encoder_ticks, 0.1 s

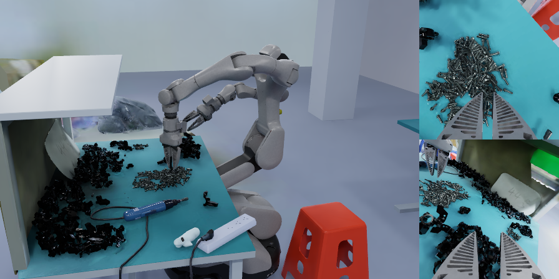R joints -145 -8 11 -167 -24 -34 30, 379 -227 146, 87 17 -46, 38 -82 42, 49. L joints -28 24 138 -73 -23 -19 -60, 566 148 84, 0 -1 -100, -58 82 -1, 18. Camera 987 1732 810, -34 -88 -34, -93 36 0
400,1957,2177,152,1778,1664,2390,49,1733,2326,3619,1214,1781,1828,1362,18

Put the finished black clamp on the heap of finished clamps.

455,1892,2200,166,1768,1639,2447,50,1675,2392,3650,1122,1800,1837,1377,19
